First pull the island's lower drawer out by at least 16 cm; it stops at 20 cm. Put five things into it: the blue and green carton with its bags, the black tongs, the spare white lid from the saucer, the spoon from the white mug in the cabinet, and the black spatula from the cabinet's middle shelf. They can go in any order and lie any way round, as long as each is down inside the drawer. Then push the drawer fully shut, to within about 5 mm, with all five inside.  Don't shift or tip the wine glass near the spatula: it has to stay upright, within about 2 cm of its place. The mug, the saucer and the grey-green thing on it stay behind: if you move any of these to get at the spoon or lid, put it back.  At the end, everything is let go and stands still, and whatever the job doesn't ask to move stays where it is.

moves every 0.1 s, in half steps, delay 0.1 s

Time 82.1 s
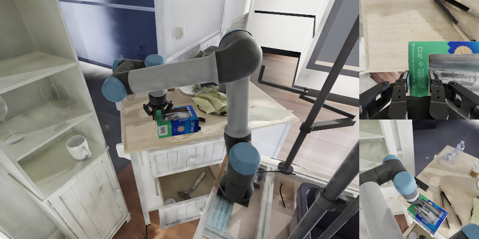C537 R480637431496598520597499524030

R519608331
R515650373
R508686420
R504710455
R503722477
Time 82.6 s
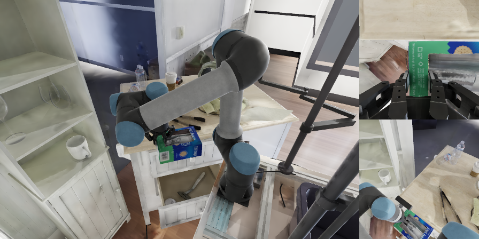C537 R482654407495598520597500526030

R503730490
R504732495
R504734498
R504734498
R506734499
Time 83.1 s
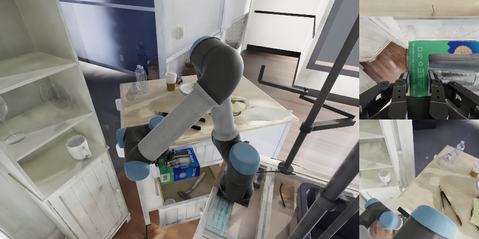C537 R481692405495598520597500526030

R518728503
R532724507
R567698518
R598674527
R627650535
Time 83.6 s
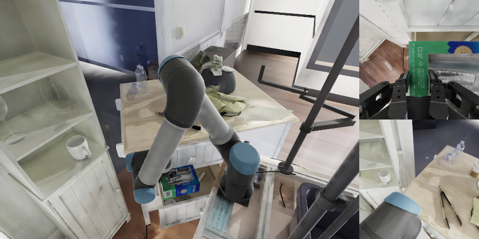C537 R486725406495598520597500526030

R645630541
R656620544
R662612546
R666610547
R666608547
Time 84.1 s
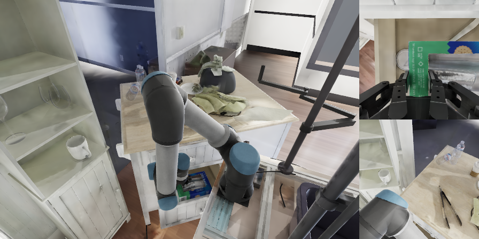C537 R505742412495598520597500526030

R645608541
R623606534
R590604524
R566602516
R547598511
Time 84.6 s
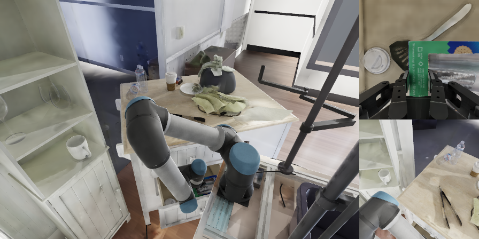C537 R525759417495598520597500526030

R535596507
R525580504
R516564502
R512542501
R507526500
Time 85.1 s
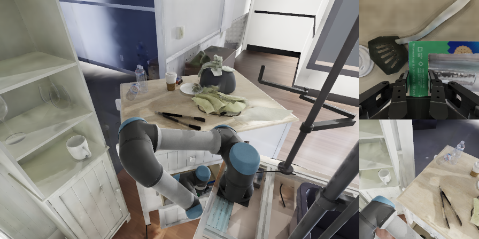C537 R530773418495598520597500526030

R503514500
R502506501
hold
hold
hold
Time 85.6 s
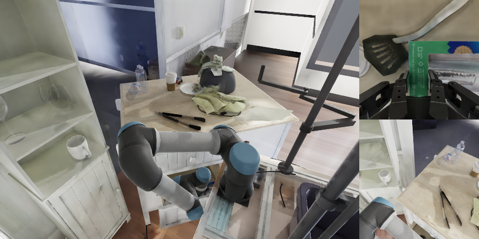C537 R530775418495598520597500526030

hold
R500500500500498500520
R500500500500498500520
R500500500500498500520
R501498498500500500520
R500486500500500500516
